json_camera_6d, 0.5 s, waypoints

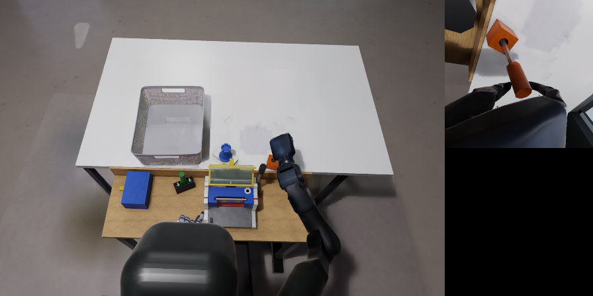R 220 -1 1126, 18 6 98, -41 -90 13, 24, tips -18 97 165, -19 139 179, -22 93 113, -40 97 114, -58 100 109. L -79 247 1071, 38 -62 69, 41 -56 -73, 26, tips -11 110 156, -12 161 164, 3 107 105, 22 112 108, 41 115 108. Camera 1141, 2 -48 -88
{"right": {"position": [0.220, -0.001, 1.126], "rotation": [-0.895, 0.426, 0.137, -0.409, -0.903, 0.133], "gripper": 0.024, "thumb": [-0.018, 0.097, 0.165], "index": [-0.019, 0.139, 0.179], "middle": [-0.022, 0.093, 0.113], "ring": [-0.040, 0.097, 0.114], "little": [-0.058, 0.100, 0.109]}, "left": {"position": [-0.079, 0.247, 1.071], "rotation": [-0.833, -0.552, -0.043, 0.405, -0.556, -0.726], "gripper": 0.026, "thumb": [-0.011, 0.110, 0.156], "index": [-0.012, 0.161, 0.164], "middle": [0.003, 0.107, 0.105], "ring": [0.022, 0.112, 0.108], "little": [0.041, 0.115, 0.108]}}

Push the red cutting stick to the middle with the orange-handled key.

{"right": {"position": [0.219, 0.008, 1.144], "rotation": [-0.894, 0.426, 0.141, -0.410, -0.903, 0.131], "gripper": 0.000, "thumb": [-0.018, 0.097, 0.165], "index": [-0.019, 0.139, 0.179], "middle": [-0.022, 0.093, 0.113], "ring": [-0.040, 0.097, 0.114], "little": [-0.058, 0.100, 0.109]}, "left": {"position": [-0.079, 0.247, 1.071], "rotation": [-0.834, -0.550, -0.043, 0.404, -0.556, -0.726], "gripper": 0.031, "thumb": [-0.011, 0.110, 0.156], "index": [-0.012, 0.160, 0.164], "middle": [0.003, 0.107, 0.105], "ring": [0.022, 0.112, 0.108], "little": [0.041, 0.115, 0.108]}}
